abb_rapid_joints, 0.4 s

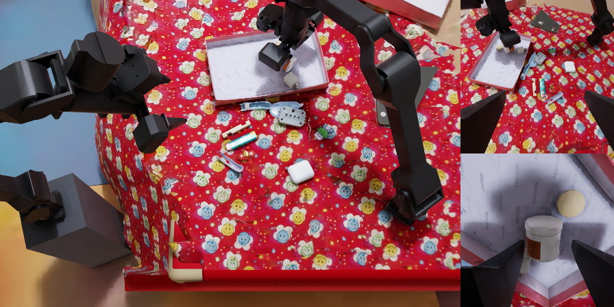R joints -17 132 117 -74 0 -18, 374 -157 68, 1 1 -100, 79 -62 0, 51. L joints 2 70 74 -45 1 0, 131 87 285, 27 -70 -66, -93 -38 2, 86. Camera -217 -28 934, 35 2 -94, 0 -100 -2
T_ROB_R: MoveAbsJ [-16.5,131.8,117.0,-74.2,-0.3,-17.8], vmax, fine, tool0;
T_ROB_R: g_MoveTo 50.9;
T_ROB_L: MoveAbsJ [1.5,69.7,74.1,-45.4,1.0,-0.5], vmax, fine, tool0;
T_ROB_L: g_MoveTo 85.9;

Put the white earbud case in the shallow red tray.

T_ROB_R: MoveAbsJ [-10.6,114.1,102.5,-77.1,0.4,-27.4], vmax, fine, tool0;
T_ROB_R: g_MoveTo 66.8;
T_ROB_L: g_MoveTo 86.0;
